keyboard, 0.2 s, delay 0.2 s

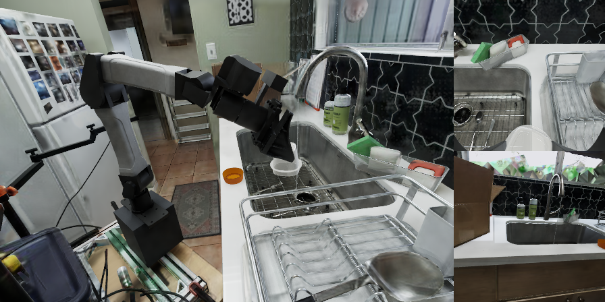R 106 245 467, 84 54 4, 4 0 -100, 54. Camera 687, -6 43 90, 99 13 0

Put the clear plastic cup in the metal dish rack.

> d4 r1 s22 x7
